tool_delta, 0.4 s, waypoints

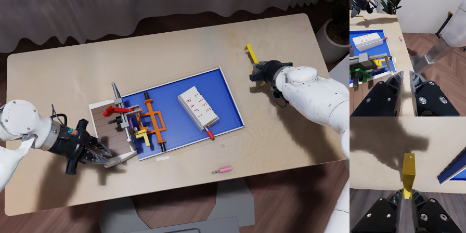R 293 925 506, -22 71 67, -95 0 -31, 13. L -191 801 147, 67 71 -19, -8 -18 -98, 10. Camera 999, 0 95 32, 100 0 0

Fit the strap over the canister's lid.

R486573451494501492487 L500500500500500500501
